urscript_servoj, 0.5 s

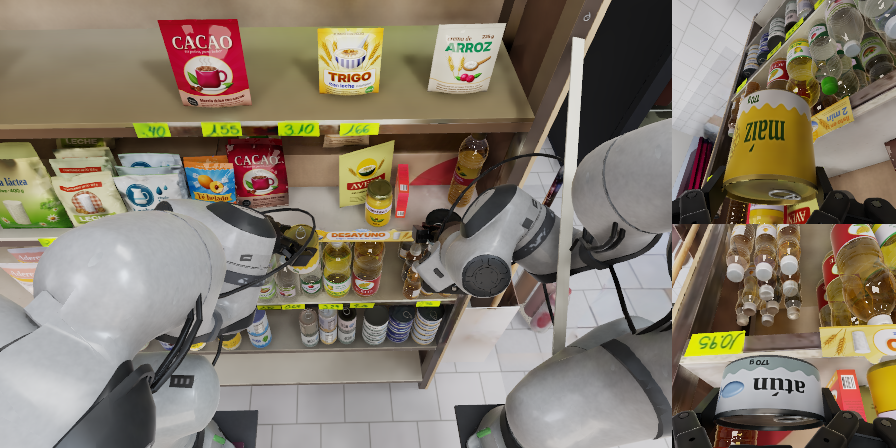R joints 29 -17 -15 -166 -134 156 -34, 409 -216 52, 74 -6 -66, 9 100 1, 82. L joints 2 -29 -39 -168 -108 154 -72, 359 92 85, 43 -51 -75, 75 66 -2, 73. Camera -197 34 872, 61 -2 -80, -3 -100 0
servoj([0.4979, -0.3040, -0.2612, -2.8974, -2.3397, 2.7223, -0.5965]) # right
rq_move(19) # right
servoj([0.0415, -0.5068, -0.6741, -2.9247, -1.8796, 2.6914, -1.2645]) # left
rq_move(45) # left

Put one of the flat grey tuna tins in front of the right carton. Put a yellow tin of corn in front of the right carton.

servoj([0.5041, -0.0313, -0.3039, -2.6345, -2.4941, 2.7864, -0.4517]) # right
rq_move(137) # right
servoj([0.1013, -0.3370, -0.6944, -2.7032, -1.7556, 2.8158, -1.3638]) # left
rq_move(161) # left
